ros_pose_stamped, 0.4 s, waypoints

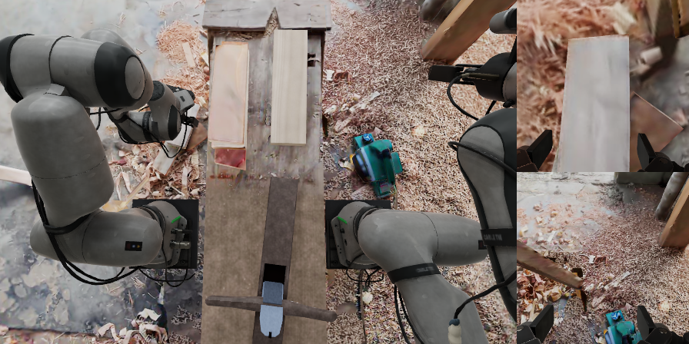R 350 -401 658, 50 -1 -87, -2 -100 0, 89. L 400 327 86, 1 2 -100, -24 -97 -2, 89. Camera 88 9 1175, 9 -1 -100, 0 -100 1
right_pose: {position: {x: 0.3503, y: -0.4010, z: 0.6579}, orientation: {x: 0.966, y: -0.011, z: 0.260, w: 0.003}}
right_gripper: {position: 0.0892}
left_pose: {position: {x: 0.4003, y: 0.3274, z: 0.0857}, orientation: {x: -0.993, y: 0.120, z: -0.002, w: 0.012}}
left_gripper: {position: 0.0892}

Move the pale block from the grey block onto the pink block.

left_pose: {position: {x: 0.4007, y: 0.3283, z: 0.0674}, orientation: {x: -0.993, y: 0.121, z: -0.001, w: 0.016}}
left_gripper: {position: 0.0890}
